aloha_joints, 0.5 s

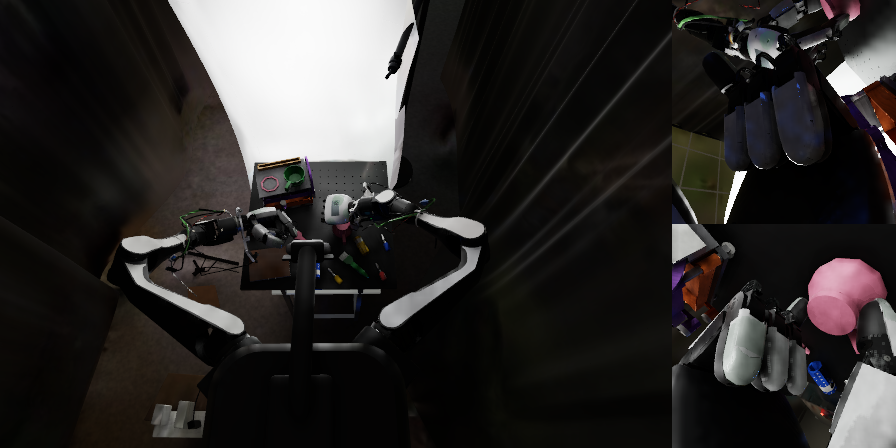R joints -28 -67 72 -93 33 -7, 426 -99 31, -24 8 -97, -32 -95 0, 46, tips 36 106 71, 37 36 77, 23 74 6, 39 72 -7, 54 70 -19. L joints 50 -58 73 48 -53 -69, 318 71 168, -44 -73 52, 66 -66 -37, 37, tips 35 -105 75, 36 -42 78, 19 -74 13, 34 -73 -1, 48 -73 -14. Camera -162 -47 1163, 46 -2 -89, -7 -100 -1
[0.872, -1.013, 1.271, 0.838, -0.929, -1.201, 0.39, 0.035, -0.105, 0.075, 0.036, -0.042, 0.078, 0.019, -0.074, 0.013, 0.034, -0.073, -0.001, 0.048, -0.073, -0.014, -0.483, -1.167, 1.264, -1.617, 0.584, -0.121, 0.48, 0.036, 0.106, 0.071, 0.037, 0.036, 0.077, 0.023, 0.074, 0.006, 0.039, 0.072, -0.007, 0.054, 0.070, -0.019]

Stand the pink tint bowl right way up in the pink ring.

[0.810, -0.917, 1.178, 0.820, -0.850, -1.121, 0.35, 0.035, -0.106, 0.075, 0.036, -0.041, 0.078, 0.019, -0.074, 0.013, 0.034, -0.073, -0.001, 0.048, -0.073, -0.014, -0.444, -1.143, 1.244, -1.630, 0.587, -0.062, 0.00, 0.036, 0.106, 0.071, 0.037, 0.036, 0.077, 0.023, 0.074, 0.006, 0.039, 0.072, -0.007, 0.054, 0.070, -0.019]
